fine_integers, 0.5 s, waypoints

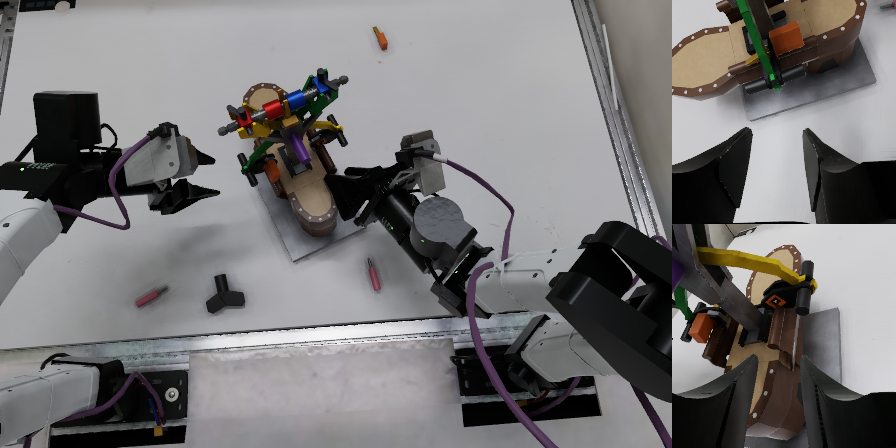R 289 -53 122, 85 53 -6, 44 -75 -49, 36. L 290 139 147, 21 -87 -45, -97 -13 -21, 44. Camera -30 -28 804, 33 -1 -94, -7 -100 -1
28857,-5270,12209,-18826,-378,-15273,3566,29047,13873,14688,16187,-16234,12074,4394

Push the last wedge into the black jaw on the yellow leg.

30100,-7227,13602,-18613,692,-16567,3636,29063,13874,14691,16187,-16234,12076,4358
